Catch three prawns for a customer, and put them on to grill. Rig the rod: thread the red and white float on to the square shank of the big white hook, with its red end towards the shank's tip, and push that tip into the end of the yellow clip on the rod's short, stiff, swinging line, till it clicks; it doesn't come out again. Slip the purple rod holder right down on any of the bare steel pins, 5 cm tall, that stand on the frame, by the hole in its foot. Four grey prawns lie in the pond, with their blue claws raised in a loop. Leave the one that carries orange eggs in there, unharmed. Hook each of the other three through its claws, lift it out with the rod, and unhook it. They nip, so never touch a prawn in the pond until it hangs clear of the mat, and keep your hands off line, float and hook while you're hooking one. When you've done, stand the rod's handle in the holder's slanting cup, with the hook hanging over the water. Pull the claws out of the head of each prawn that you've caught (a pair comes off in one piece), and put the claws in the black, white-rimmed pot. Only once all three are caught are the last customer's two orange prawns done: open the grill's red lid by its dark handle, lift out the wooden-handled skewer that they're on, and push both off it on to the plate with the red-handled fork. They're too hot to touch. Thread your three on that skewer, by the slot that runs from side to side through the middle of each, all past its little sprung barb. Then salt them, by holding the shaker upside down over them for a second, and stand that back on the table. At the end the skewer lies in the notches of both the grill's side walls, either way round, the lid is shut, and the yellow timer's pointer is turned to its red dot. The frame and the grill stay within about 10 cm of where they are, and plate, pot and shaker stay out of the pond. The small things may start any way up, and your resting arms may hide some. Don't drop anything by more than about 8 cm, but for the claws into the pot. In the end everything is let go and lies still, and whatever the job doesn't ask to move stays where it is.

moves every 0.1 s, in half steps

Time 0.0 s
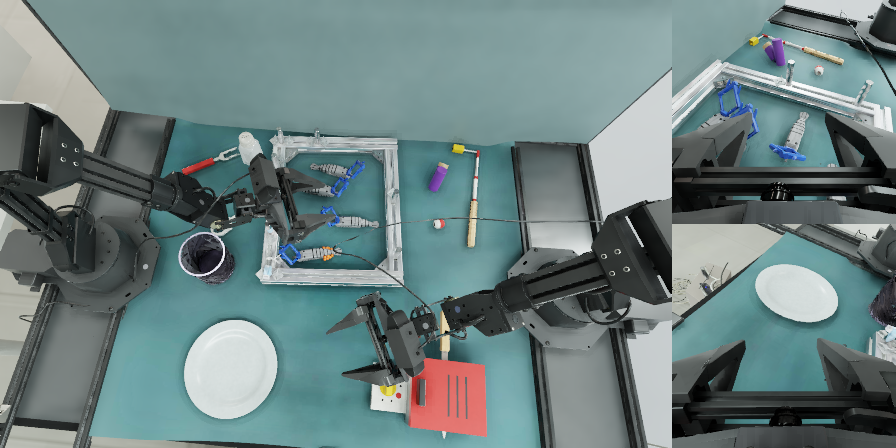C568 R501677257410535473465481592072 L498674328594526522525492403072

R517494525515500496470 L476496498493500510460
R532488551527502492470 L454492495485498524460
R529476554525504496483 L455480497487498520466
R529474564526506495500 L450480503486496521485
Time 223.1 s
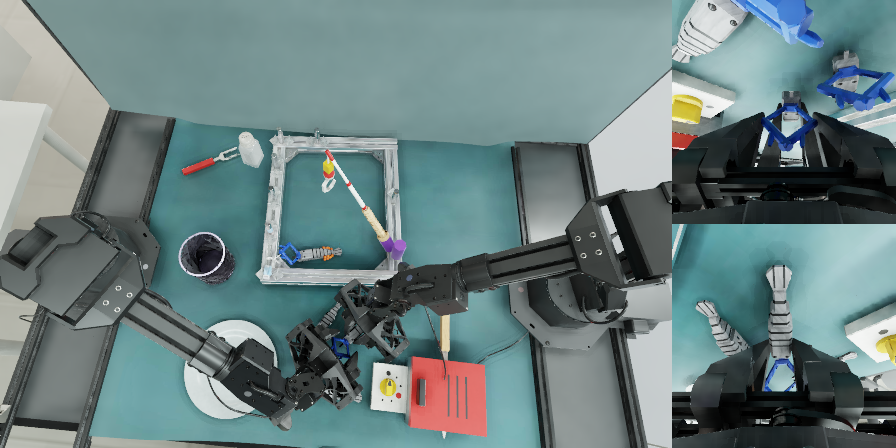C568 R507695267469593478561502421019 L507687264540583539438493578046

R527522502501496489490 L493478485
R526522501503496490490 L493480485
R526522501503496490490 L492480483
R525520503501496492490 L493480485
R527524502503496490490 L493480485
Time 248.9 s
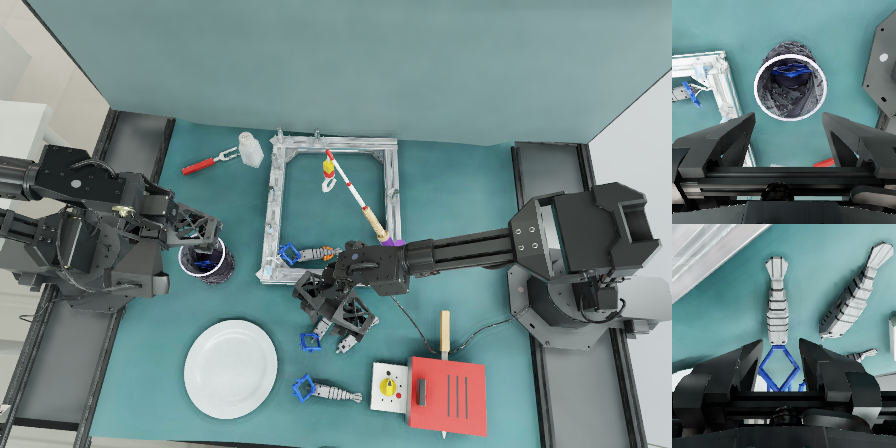C568 R493694271482595473581498441035 L435661307498600500401498514065

R481514505 L507508500
R484508502 L506508501499498506500
R486508501 L506508501499498506500
R484508499 L507508500498498507500
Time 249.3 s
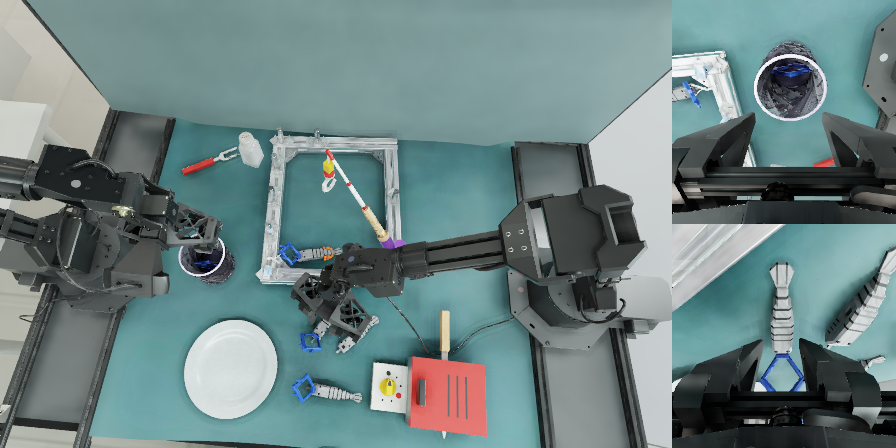C568 R492697271482595473580499440035 L435661307498600500401498514065

R487504503 L507508500
R487504500 L506508501498498504500
R488506497 L506508501
R488504497 L506508501499498506500
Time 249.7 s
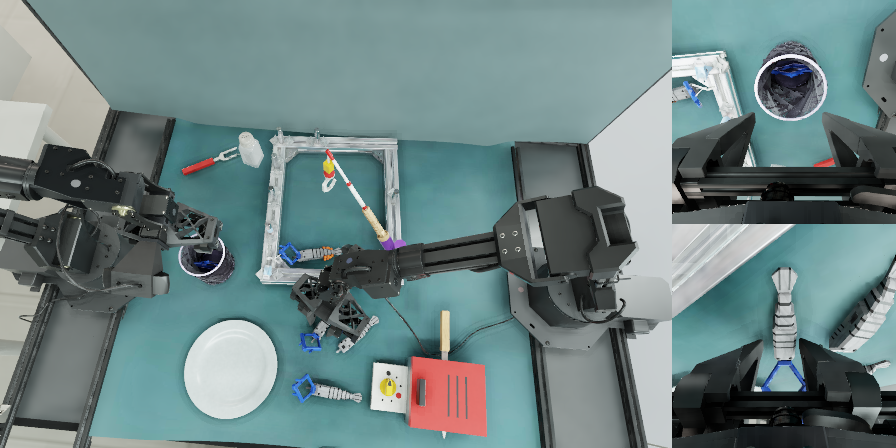C568 R492699271482595473580499440035 L436661307498600500401498514065

R489498499 L506508501499498506500
R490494497500500503472 L506508501499498506500
R490492500500500503472 L506508501499498506500
R490492500500500503484 L506508501
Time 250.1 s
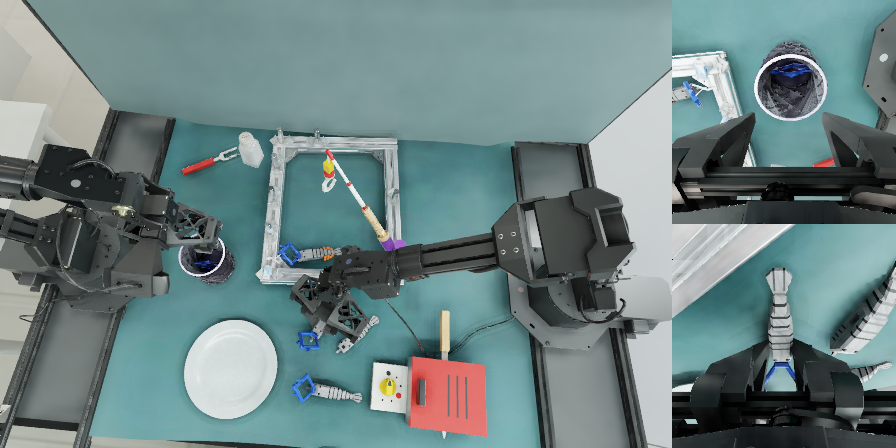C568 R492699271482595473580499440020 L436661307498600500401498514065

R490492500500498503489 L506508501
R490494500500500503489 L506508501
R490494500500500503489 L506508501
R490492500 L506510501499498506500
R490492500 L506508501
R493494500 L506510501499498506500
R490492500 L506508501
R490494500 L507510500498498504500
R490492500 L507508500
R490494500 L506508501
R492494499 L504510499498498507500
R490494500 L506510501498498507500
R491494502 L506508501499498506500
R492494499 L506508501
R490492500 L506510501499498506500
R492496499 L506510501
R490494500 L506508501
R492492499 L506508501
R492468499 L529506483504508495506
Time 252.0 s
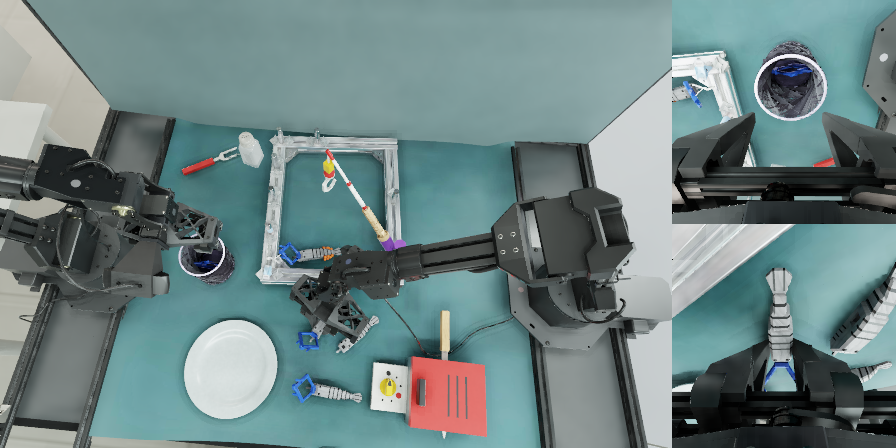C568 R492699270482595473580498440020 L436661307499600501401499514067

R493444500 L556502465508518484506
R490442500 L552502466506516485500
R491430504490506497490 L558500463509518483500
R497426510483512488490 L566502462511518479500
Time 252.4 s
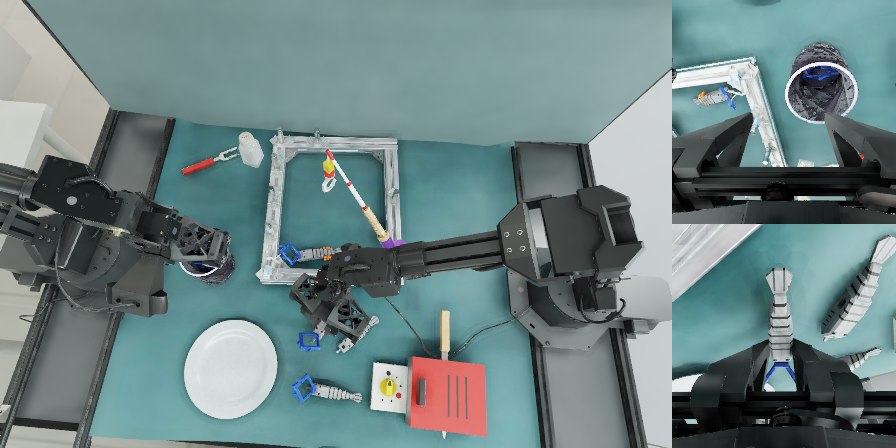C568 R493694269487595471579492440020 L444659301512599506404510525071

R499434511486512491490 L556502465509518483500
R499432521484516489490 L558502461509520483500
R501430522482518486490 L568500461511520479500
R498436517484516489490 L558500463509516483500
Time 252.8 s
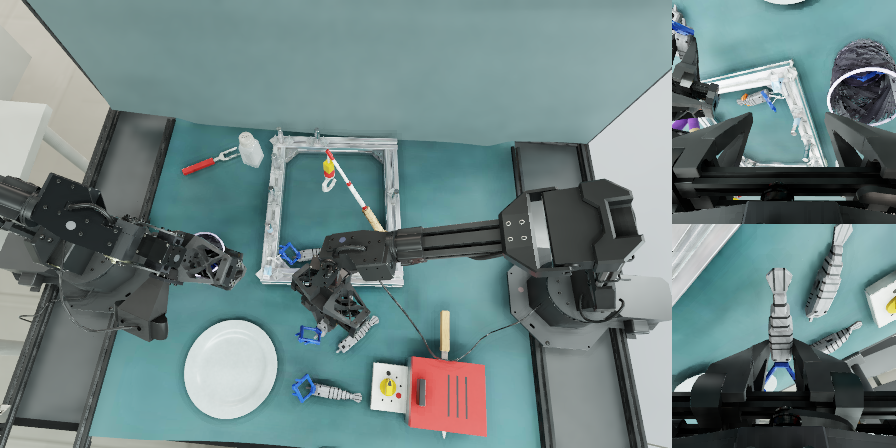C568 R495687271495593463572477435020 L454658295526596509410521538071

R499436518483516488490 L558502461509518483500
R501430517481518485490 L567502459511520479500
R501440517484514489490 L558502463509516483500
R505444519483516488490 L561502461510518480500
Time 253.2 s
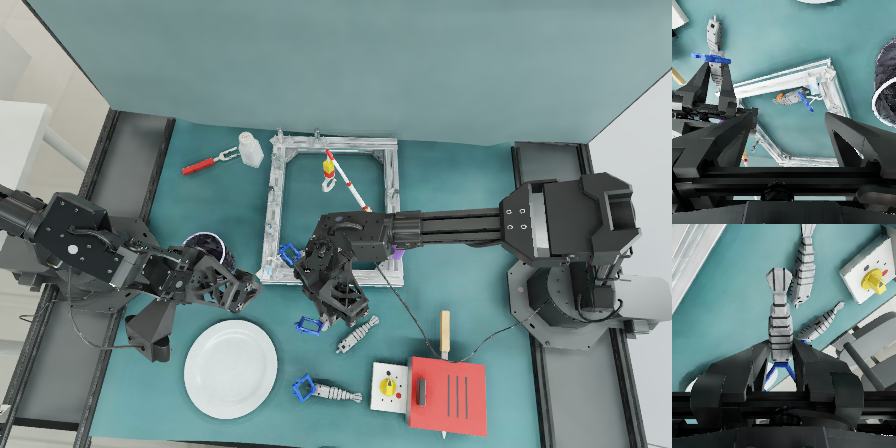C568 R497680273502589454563464431020 L463656288540591510419530550071

R506438518479518483490 L568502458510520477500
R502442516483516488490 L558504463509516483500
R497462515489510496490 L555504463509516483500
R494476509496504501490 L554502466509516483500
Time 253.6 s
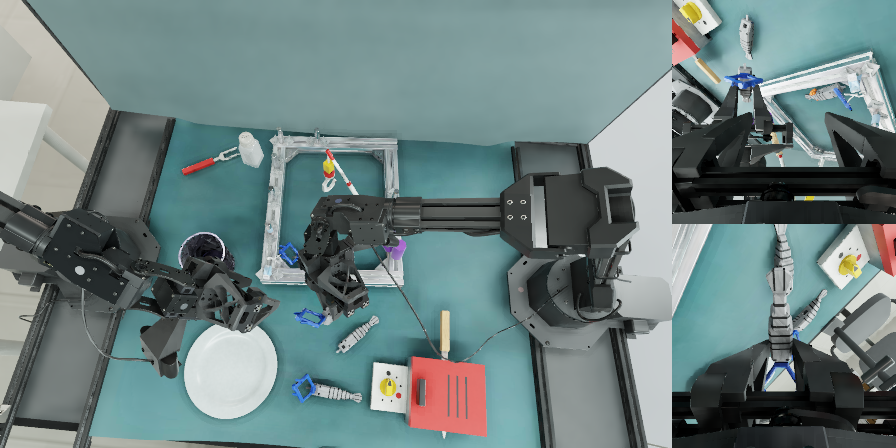C568 R498675274505585448555454431020 L472654282553584510429537560071

R493482508 L553502464509516483500
R492486509 L542504473507510490500
R493486508 L537512479507508492500
R492486509 L535516483504506495500
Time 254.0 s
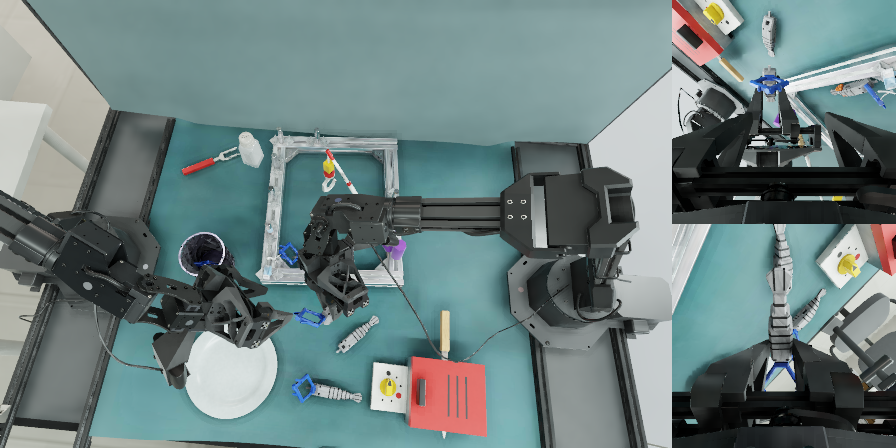C568 R498674274506585447555454431020 L478653278560579509437540566071

R492486506 L533518487504506495500
R492486506 L530518490
R492486506 L527516489503504498500
R492486506 L527516489503502498500
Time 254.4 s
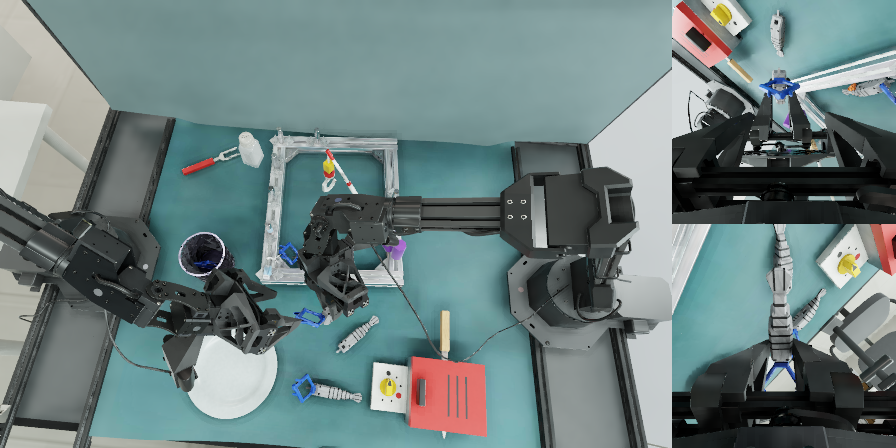C568 R498674274506585447555454431019 L481654277563577508441541569071

R493488508 L527516489502502496500
R492486506 L527516489
R492486506 L520516493
R493488508 L515514496
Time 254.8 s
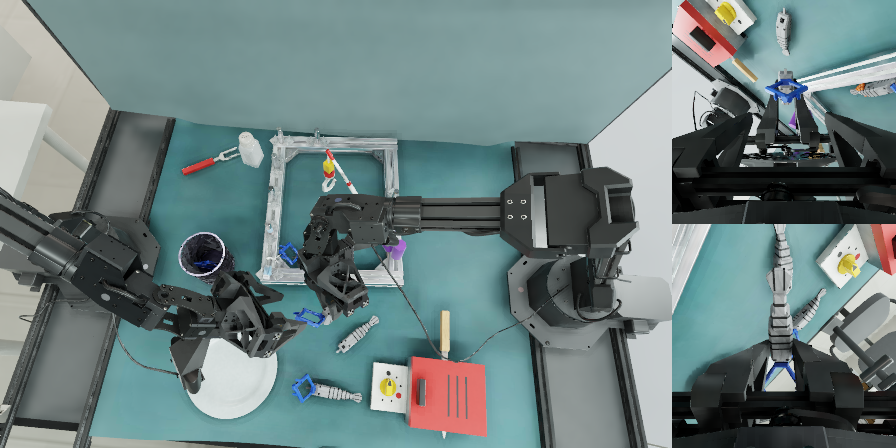C568 R498674274505585447555454431019 L484655276565576508442542570071

R492486506 L510514497
R492486506 L510510497
R493486508 L510512497
R493488508 L510512497
R492486506 L510514497
R495488506 L510514497
R493488508 L509510498
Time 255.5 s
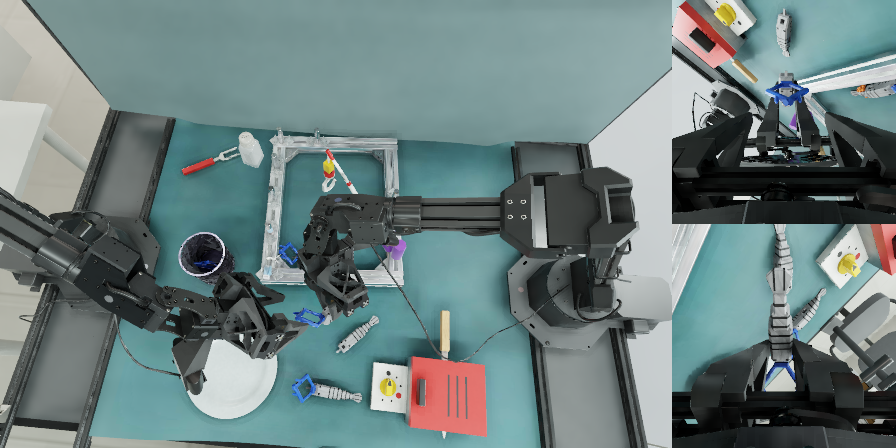C568 R498674274505585447556454431019 L484656275565576508442542570071

R493488508 L507508500
R493488508 L507508500
R493488508 L506506498
R493488508 L506508498
R495488506 L506508498
R495488506 L506508501
R493488508 L506506498
R493488508 L506506498
R493488508 L506508498
R493488508 L506508501
R495488506 L518526497500500497500
R494488505 L529542495500498493500
R496492505 L529550495
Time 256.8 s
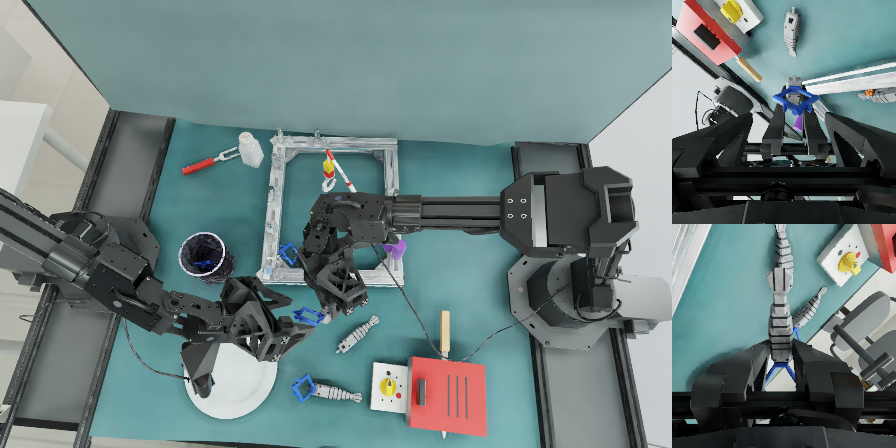C568 R498674275505585447555454431019 L487658274568573507443546569071

R495490504 L523550500
R497492502 L519544505504500502500
R495492504 L517538509
R496492505 L517534509
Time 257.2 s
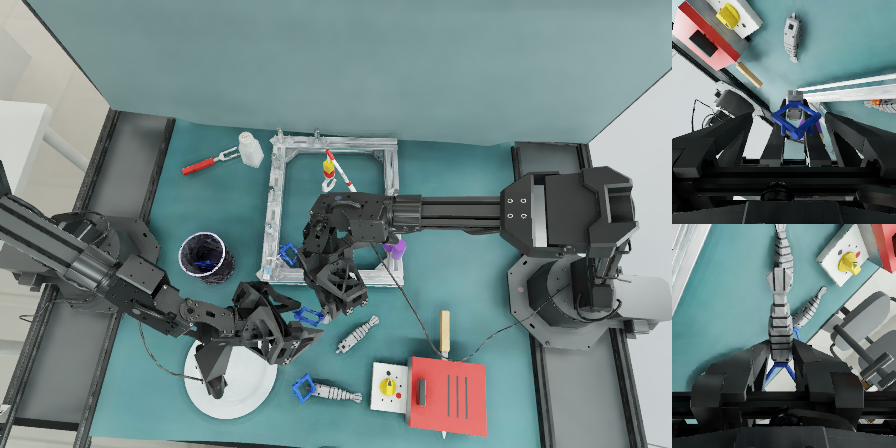C568 R498674275505585447555454431019 L490663273568573508444545570071

R497492502 L513526510
R497492502 L514524509
R497492502 L515522506
R497492502 L516522505
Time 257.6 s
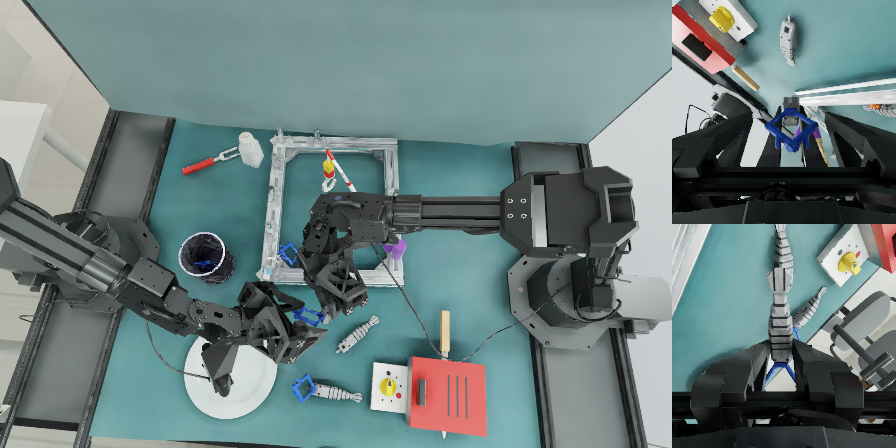C568 R498674275505585447555454431019 L492666274568573508444544570071

R497492502 L518518507
R495494504 L514512505
R497494502 L509510506
R500494503 L507508502
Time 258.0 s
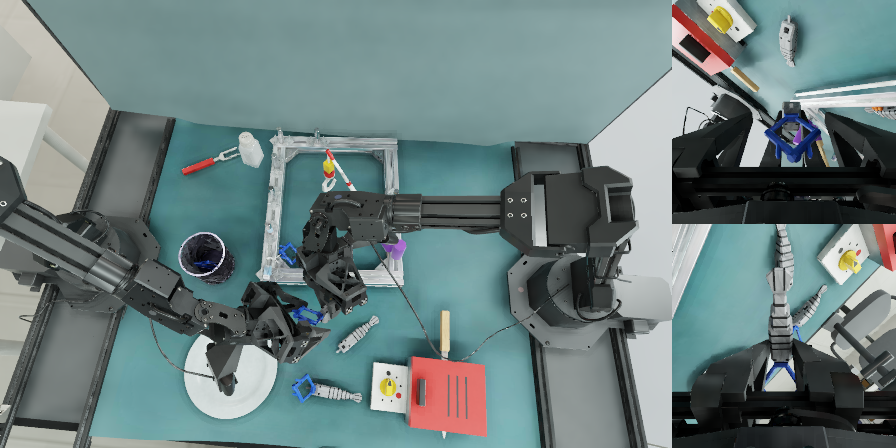C568 R497673275504585447555454430019 L493667274568573508444544570071

R498494501 L507508502
L505508504
R500494500 L506508505
L505508504
R500496503 L506508505
L504508505
R501496502 L504508505
L505508504
L504508505
R500496500 L505508504
L505508504
L504508505
L506508505
L504508505
L505508504
L505508504
L505508504500498500465
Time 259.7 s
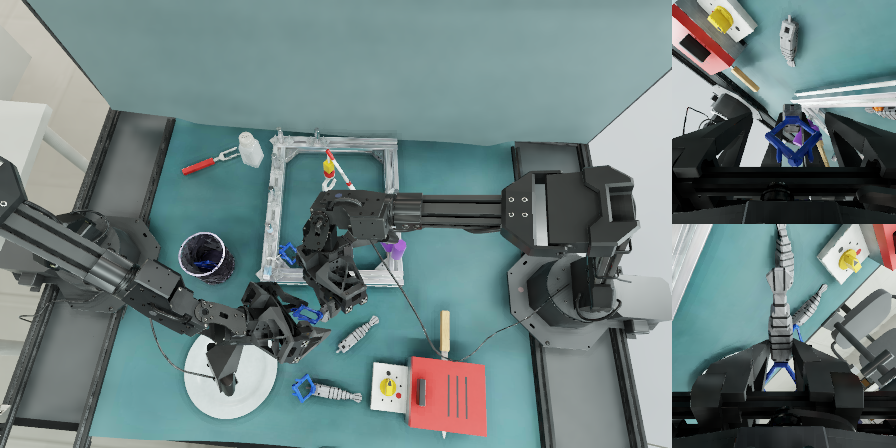C568 R497673275504585447555454430019 L493667274568573508444544570065

L505508504498496501465
L504508505498498501478
L504510505500498503492
L504508505500498500492
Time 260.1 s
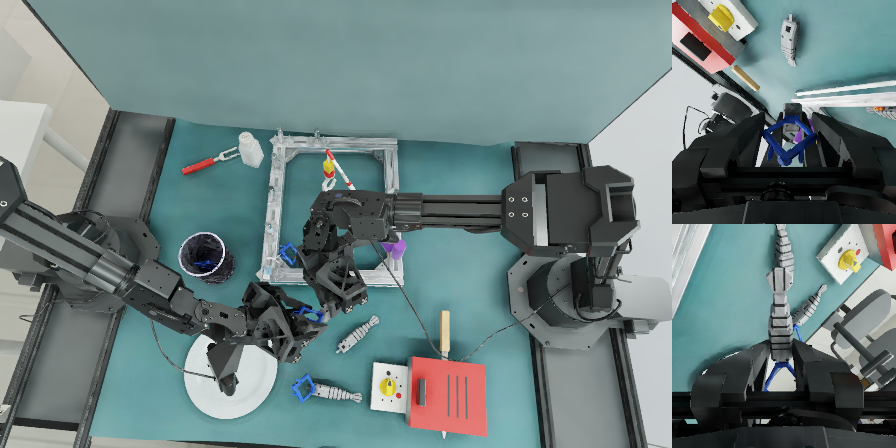C568 R497673275504585447555454430019 L493666274568573508444545570045

L504510505501498502492
L504510505
L502512503
L502512503
L502510506
L502512503
L502512503
L502510503
L502510503
L502510503
L502512503
L502510503
L504508505
L502512503
L502510503
L502510503
L502510503
L504508505
L502512503
L504510505
L504508505
L504508505
L502512503
L504508505
L502512503
L504508505
L502510503
L502512503
L504508505
L502508503
L504510505
L502512503
L504508505
L502510503
L504508505
L502510503
L504508505
L504510505
L502510503
L502510506
L504508505
R503504500 L498504504
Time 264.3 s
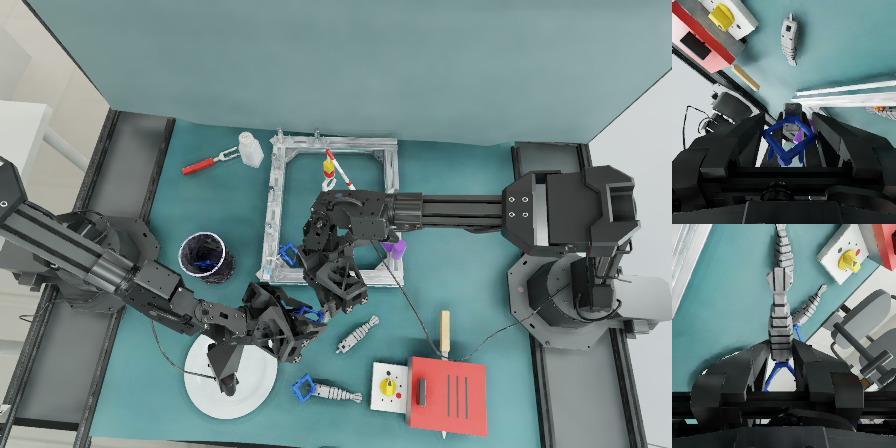C568 R497673275504585447555454430019 L493666274568573508444545570045

R506506501 L492500503
R508508501 L488496501
R511508501 L488490501
R513510500 L490492503
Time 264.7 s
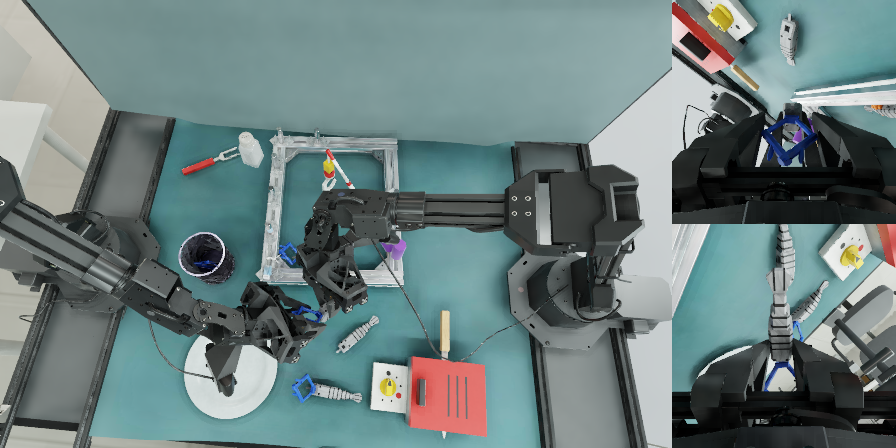C568 R497672275501584446555455430019 L493666274568573508444544570045

R517514502 L487492503
R518518501501498494490 L484492502
R518518501502498493490 L482494503
R521524501503496490490 L483494501
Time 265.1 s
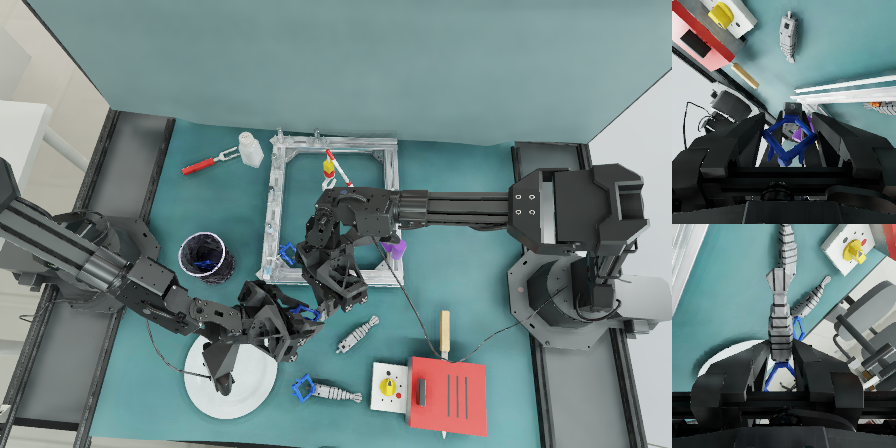C568 R496671275498584446555456429019 L492665275568573509444544570045

R526526501503496490490 L483490498
R527526499503494490490 L482492496
R528526501501494489490 L485494497
R529530498502494486490 L486496495
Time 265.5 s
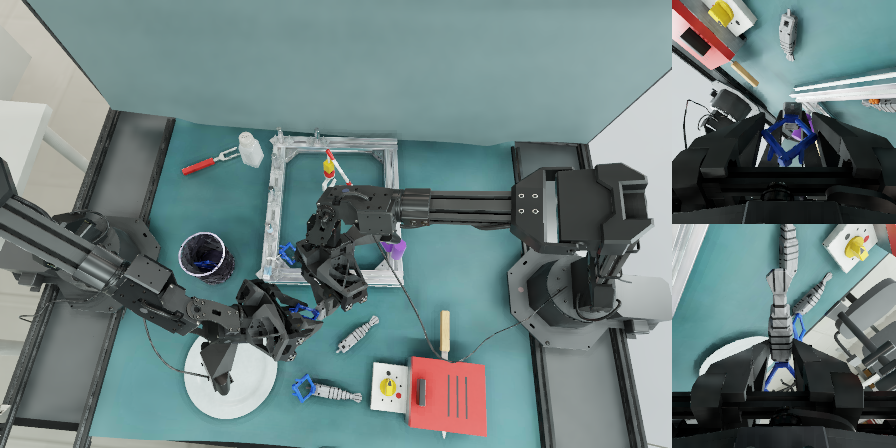C568 R495670276496584446556457429019 L491664275568573509444544570045

R529532498502494486490 L488496497
R529530498502494486490 L486498495
R529532498502494486490 L488498497
R529532498502494486490 L486498495
R530532500502494486490 L488498494
R529532498502494486490 L486498495
R530532500502494486490 L486498495
R529532498503494485490 L486500495
R529532498502494486490 L486498495
R530532500503494488490 L486498495
R530532500503494485490 L488498494
R529530498502494486490 L488496494
R530534500503492485490 L488498494
R529532498503492485490 L488498494
R500500500500500500490 L500500500
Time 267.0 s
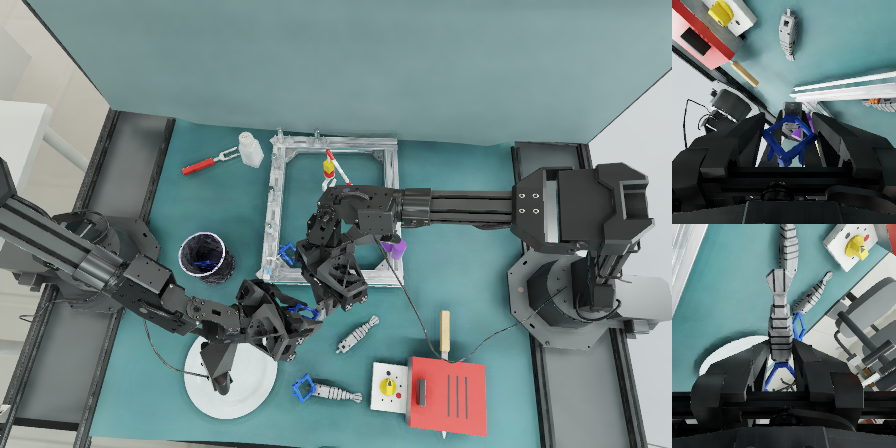C568 R495670276496584446556457429019 L491664275568573509444544570045

hold
R503504500
R504504499
R504504499
R506504501 L492488496500502503490
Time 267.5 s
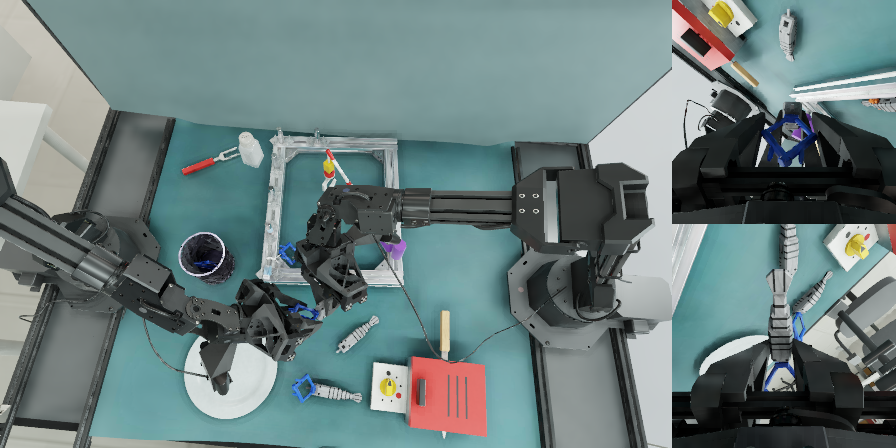C568 R495670276495584445555457429019 L491664275568573509444544570045

R504504499 L486480491499504506490
R506504501 L485470487498504504490
R511508501502496496490 L485464484495504504490
R514514502502496493490 L485464481498504504490
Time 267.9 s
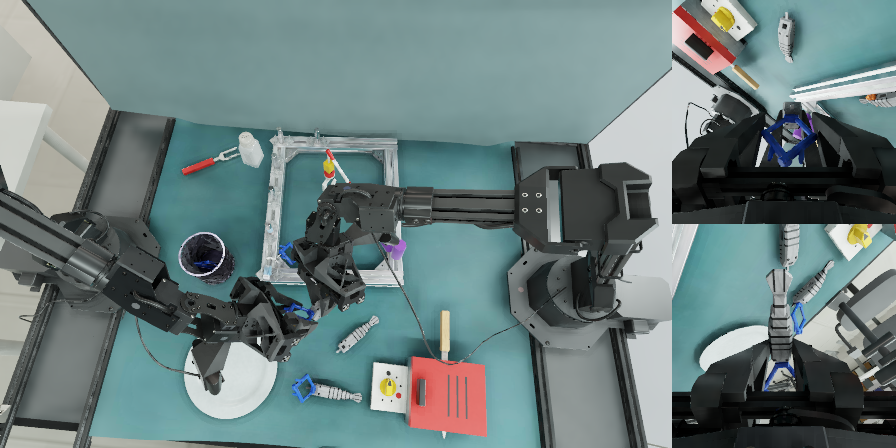C568 R493667275491583445556458429019 L489661274565576508443541571045

R520520503503496490490 L487464480500502507490
R521524504504496489490 L489468479494506499490
R524530505503494488490 L489470479490510490490
R524534505505494486490 L491476482494506495490
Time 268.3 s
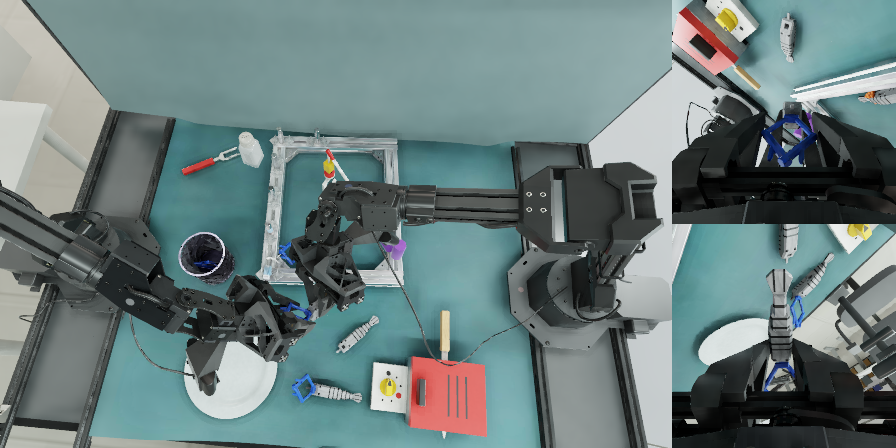C568 R492665275489582444557459429019 L489659274564577506444541571045

R525538506505494486490 L492480483504500505490
R525538506505494486490 L494480482499504498490
R526540505505494484490 L494482479491510489490
R528542504505494484490 L496486478495506494490
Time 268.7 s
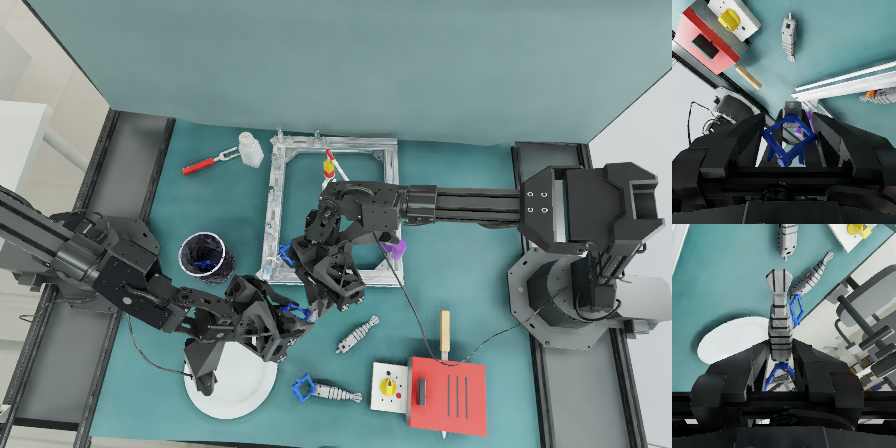C568 R493666275491583445557459429019 L488657274564576505444542572045

R526542508505496484490 L495488484504500505490
R513530507503498490490 L497496490505500504490
R508520504501500494490 L503498498498502497490
R506520505501500494490 L504504499
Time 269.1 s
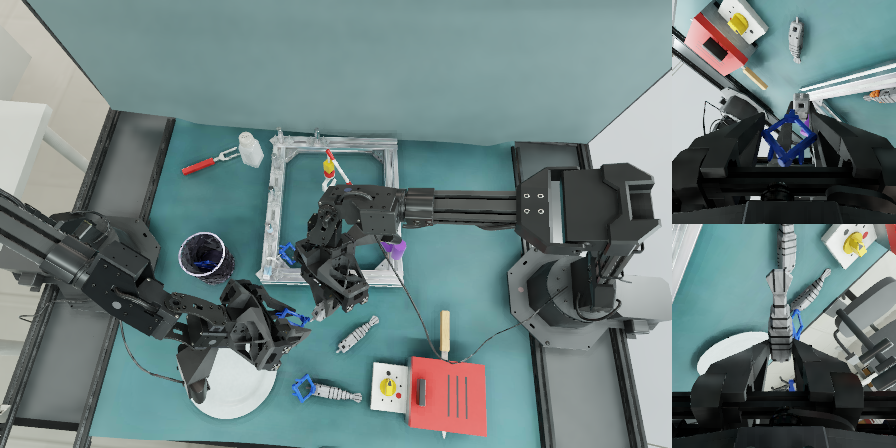C568 R495668275495584446557458429019 L487655271565576504446542572045

R506520505 L502506503
R504516505 L502506509
R505518504 L500508507
R504518505 L500506507
R504516505 L500506507
R505516506 L500506507
R504516505 L500506507
R504516505 L500506507
R504514505 L500504507
R505516506 L500504507
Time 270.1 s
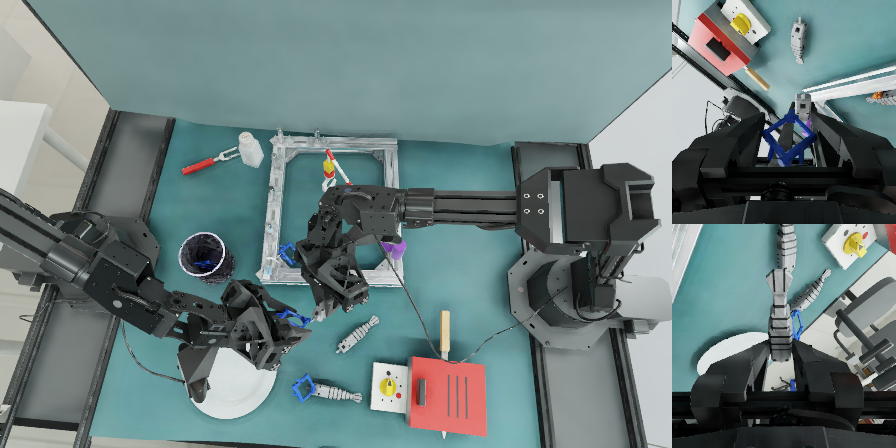C568 R495669275495584446557458429019 L487655271565576503446543572045

R505518504 L501504504
R505518506 L500506503
R504518505 L500504503
R505518504 L501504504
R504516505 L501502504
R504518505 L501502504
R504518505 L501504502
R506516505 L501502504
R505514504 L501504504
R502514503 L501504502
R504514502 L501504502
R504514505 L501502504
R504512502 L501502504
R504510505
R504510505
R504512505 L501502504
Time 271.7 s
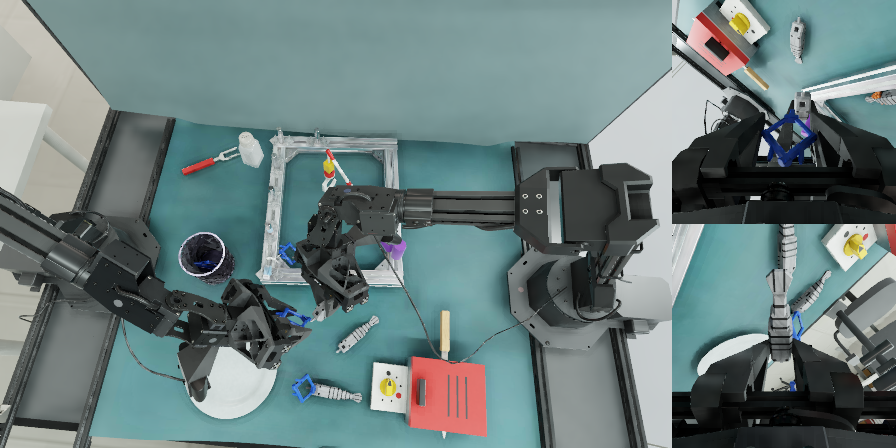C568 R495669275495584446556458429019 L487656271565576503446543572045

R502510503 L500504500
R504512502
R504510505
R504512505
R504512502
R504512502 L478506514496488508490
R504512505 L457508533491476517490
R504512505 L443508541487468523490
